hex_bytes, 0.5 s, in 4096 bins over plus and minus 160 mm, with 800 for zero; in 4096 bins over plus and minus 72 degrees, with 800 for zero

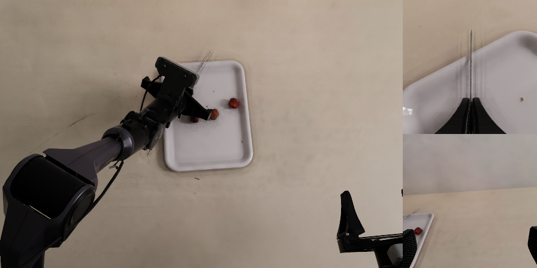R 288 668 97, -11 16 98, 99 9 9, 100. L -27 858 382, 38 61 69, 88 0 -48, 2. Camera 883, 0 96 29, 100 0 0

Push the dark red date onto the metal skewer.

8A15E9A689125C66992C682F76A4EA7B588CB18FFF
